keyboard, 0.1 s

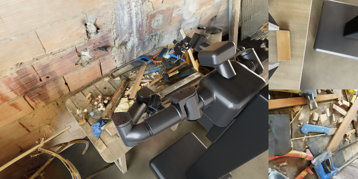R 311 1109 1150, -61 76 -21, -36 -3 93, 107. L 121 1108 603, 6 100 -7, -68 -1 -73, 59. Camera 1175, 0 80 60, 100 0 0

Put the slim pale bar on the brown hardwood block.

L> r6 x30
